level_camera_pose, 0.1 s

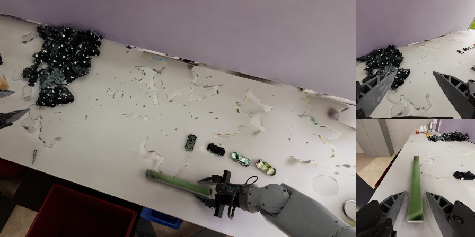R 68 831 143, -80 54 25, 30 0 95, 44. L -478 651 364, 58 55 60, 72 1 -70, 83. Camera 848, 0 90 43, 100 0 0
R517708286420554525530500595044 L380663341558555560572501430083

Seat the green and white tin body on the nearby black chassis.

R518705285420554525530500595045
